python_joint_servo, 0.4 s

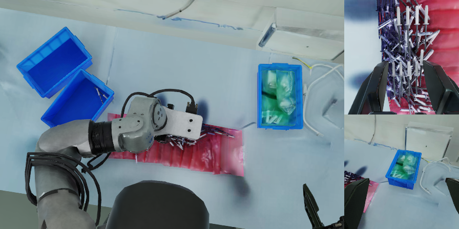R joints 20 -21 -63 -38 35 38 70, 173 -270 200, 86 41 -30, 42 -91 -4, 82. L joints -62 36 -62 -15 -1 71 -59, 238 36 27, -1 -26 -97, -100 1 1, 39. Camera 110 4 969, 17 3 -98, 19 -98 0
right.servo_j([0.357, -0.372, -1.103, -0.659, 0.604, 0.666, 1.227])
right.gripper.move(0.082)
left.servo_j([-1.082, 0.636, -1.079, -0.257, -0.021, 1.243, -1.023])
left.gripper.move(0.039)

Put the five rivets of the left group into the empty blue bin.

left.servo_j([-1.085, 0.633, -1.079, -0.251, -0.021, 1.247, -1.022])
left.gripper.move(0.033)
